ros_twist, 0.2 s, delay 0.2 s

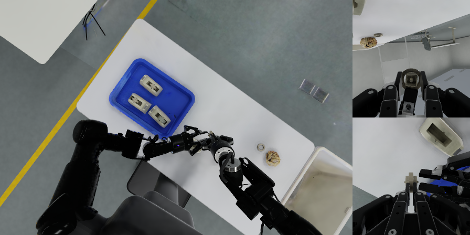R 350 -13 175, 25 25 -94, -70 71 0, 8. L 335 11 145, 71 -64 -29, 70 70 15, 30. Camera 306 148 1003, 3 2 -100, 56 -83 0

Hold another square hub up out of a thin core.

right_twist: {linear: {x: 0.000, y: 0.000, z: 0.000}, angular: {x: 0.00, y: 0.00, z: 0.00}}
right_gripper: {position: 0.001}
left_twist: {linear: {x: 0.004, y: -0.005, z: -0.001}, angular: {x: 0.00, y: 0.00, z: 0.00}}
left_gripper: {position: 0.029}
